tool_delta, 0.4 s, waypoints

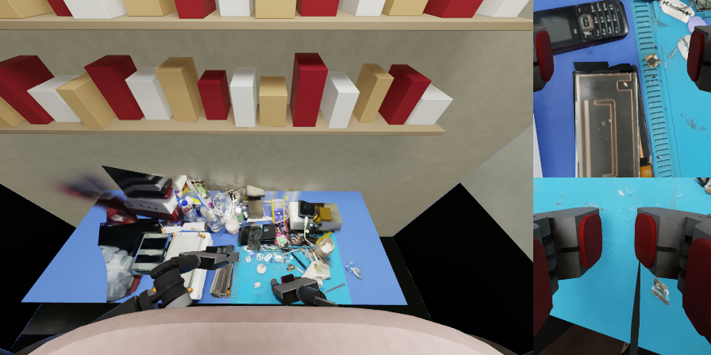R 58 970 200, -24 91 32, 95 17 25, 30. L -199 893 298, 17 90 39, 98 -11 -18, 106. Base. Camera 992, 0 75 66, 100 0 0

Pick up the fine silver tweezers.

R451495458502492501536 L500500500500500500500 B500500500
